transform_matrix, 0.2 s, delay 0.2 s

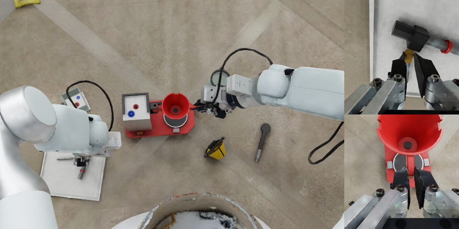R 447 -78 153, 10 64 -76, 99 -15 0, 8. L 367 286 15, 0 30 -95, -100 5 2, 11. Camera 102 24 1435, 25 -3 -97, -11 -99 0
right matrix: 0.114 0.989 0.097 0.447 0.753 -0.150 0.640 -0.078 0.648 0.000 -0.762 0.153; gripper: 0.008
left matrix: -0.056 -0.998 -0.003 0.367 -0.954 0.053 0.297 0.286 -0.296 0.019 -0.955 0.015; gripper: 0.011

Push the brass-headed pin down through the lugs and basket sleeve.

right matrix: 0.114 0.989 0.096 0.447 0.754 -0.149 0.640 -0.078 0.647 0.000 -0.762 0.152; gripper: 0.000
left matrix: -0.024 -0.999 0.025 0.372 -0.980 0.028 0.198 0.273 -0.199 -0.020 -0.980 0.061; gripper: 0.000
